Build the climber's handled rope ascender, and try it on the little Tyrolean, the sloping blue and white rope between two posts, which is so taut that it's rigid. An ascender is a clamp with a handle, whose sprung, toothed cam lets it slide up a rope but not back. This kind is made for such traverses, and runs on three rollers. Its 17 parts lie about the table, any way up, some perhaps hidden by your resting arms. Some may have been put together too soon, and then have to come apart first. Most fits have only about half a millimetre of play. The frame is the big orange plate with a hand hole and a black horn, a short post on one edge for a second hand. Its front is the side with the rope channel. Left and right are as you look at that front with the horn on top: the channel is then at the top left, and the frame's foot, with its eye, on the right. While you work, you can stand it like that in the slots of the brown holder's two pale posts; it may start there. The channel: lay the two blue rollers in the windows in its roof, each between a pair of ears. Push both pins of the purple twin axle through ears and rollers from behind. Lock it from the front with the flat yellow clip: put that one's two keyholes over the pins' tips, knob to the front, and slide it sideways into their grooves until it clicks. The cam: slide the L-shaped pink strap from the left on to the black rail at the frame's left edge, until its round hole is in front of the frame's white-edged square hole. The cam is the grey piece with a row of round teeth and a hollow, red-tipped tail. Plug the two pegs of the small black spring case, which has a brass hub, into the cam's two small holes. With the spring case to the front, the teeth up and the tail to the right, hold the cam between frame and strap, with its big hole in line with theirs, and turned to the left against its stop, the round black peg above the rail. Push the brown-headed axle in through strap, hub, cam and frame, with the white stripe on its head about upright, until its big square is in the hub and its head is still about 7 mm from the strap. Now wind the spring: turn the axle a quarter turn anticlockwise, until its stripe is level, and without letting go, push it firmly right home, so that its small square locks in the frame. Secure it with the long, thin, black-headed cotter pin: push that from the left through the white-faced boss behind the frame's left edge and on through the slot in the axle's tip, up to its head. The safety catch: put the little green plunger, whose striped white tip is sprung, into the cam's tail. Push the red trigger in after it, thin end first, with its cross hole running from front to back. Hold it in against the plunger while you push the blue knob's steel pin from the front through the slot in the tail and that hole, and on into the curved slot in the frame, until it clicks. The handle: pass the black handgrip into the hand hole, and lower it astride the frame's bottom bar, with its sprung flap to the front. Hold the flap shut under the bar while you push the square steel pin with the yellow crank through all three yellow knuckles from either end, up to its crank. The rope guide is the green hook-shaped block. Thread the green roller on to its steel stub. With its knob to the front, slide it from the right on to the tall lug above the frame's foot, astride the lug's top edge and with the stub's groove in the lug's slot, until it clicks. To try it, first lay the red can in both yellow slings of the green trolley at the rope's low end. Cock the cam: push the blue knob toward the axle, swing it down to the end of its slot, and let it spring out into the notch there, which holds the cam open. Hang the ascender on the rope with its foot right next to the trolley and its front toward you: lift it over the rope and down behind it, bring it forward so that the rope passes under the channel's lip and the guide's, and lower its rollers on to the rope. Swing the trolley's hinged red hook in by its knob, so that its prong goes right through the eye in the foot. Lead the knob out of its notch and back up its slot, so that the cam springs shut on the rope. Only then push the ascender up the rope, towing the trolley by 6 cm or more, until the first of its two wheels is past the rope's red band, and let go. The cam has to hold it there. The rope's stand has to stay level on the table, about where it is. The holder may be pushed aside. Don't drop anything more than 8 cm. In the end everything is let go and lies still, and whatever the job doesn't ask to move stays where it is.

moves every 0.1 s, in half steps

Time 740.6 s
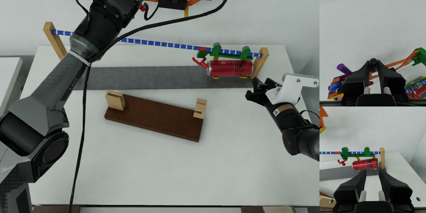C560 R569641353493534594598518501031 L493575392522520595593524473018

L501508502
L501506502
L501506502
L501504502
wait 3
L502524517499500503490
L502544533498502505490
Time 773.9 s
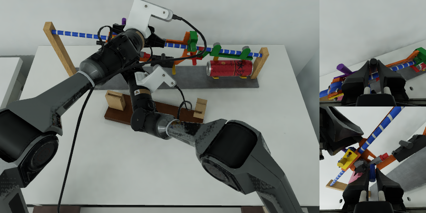C560 R475641372479512597556583502013 L486622388515550585595518473018

R518512500493498495490 L504500500
R519512501494498497490
R519508501
R517508502
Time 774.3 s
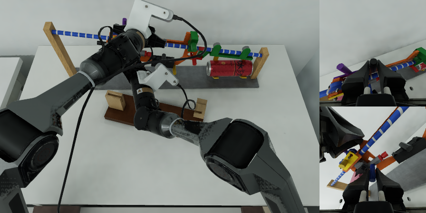C560 R477640372478513597556583502013 L486622388515550585595517473018

R514510501
R513510502
R513510502
R513510502
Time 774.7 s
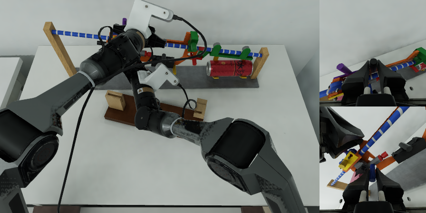C560 R477640372478514596556583501013 L486622388515550585595517473018

R513510502
R511508503
R508508502
R505508502
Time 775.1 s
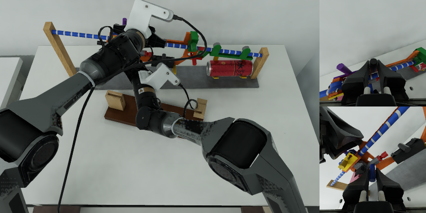C560 R478640372478514597556583501013 L486622388515550585595517473018

R503508501
R501506502
R500506500
R500506500
R500506500
R500506500
R500506500
R500506500
R500504500
R500504500
R500504500
R500504500
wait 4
R499502498
R496500497
R496500497500500500516
R496500497500500500516
R496500497500500500512
R502502499
